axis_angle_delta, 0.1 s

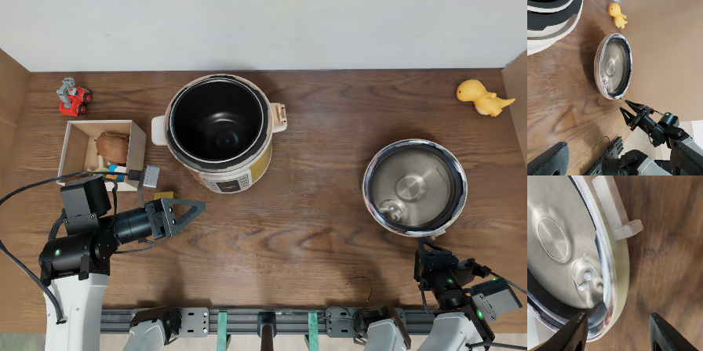R 181 -390 90, 73 -2 -68, -69 -5 -73, 38. L 255 137 292, 33 -89 -31, -17 -38 91, 61. Camera 156 0 858, 27 1 -96, 0 -100 -1

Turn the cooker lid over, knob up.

right position: 0.1 0.1 -0.2; rotation: 0.46 0.88 -0.10 0.6; gripper: 3.9
left position: 0.0 0.0 0.0; gripper: 6.3
